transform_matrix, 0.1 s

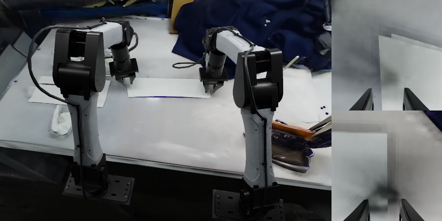R 425 -102 21, -8 -3 -100, 14 -99 1, 29. L 404 232 37, 0 0 -100, 36 -93 0, 28. Camera -119 4 704, 52 7 -85, 14 -99 0
right matrix: 0.986 0.143 -0.084 0.425 0.142 -0.990 -0.025 -0.102 -0.087 0.013 -0.996 0.021; gripper: 0.029
left matrix: 0.932 0.363 -0.001 0.404 0.363 -0.932 0.000 0.232 -0.001 0.000 -1.000 0.037; gripper: 0.028

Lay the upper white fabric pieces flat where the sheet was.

right matrix: 0.990 0.135 -0.033 0.434 0.135 -0.991 -0.010 -0.098 -0.034 0.005 -0.999 0.027; gripper: 0.030
left matrix: 0.932 0.361 -0.017 0.405 0.361 -0.932 0.001 0.232 -0.015 -0.007 -1.000 0.026; gripper: 0.029
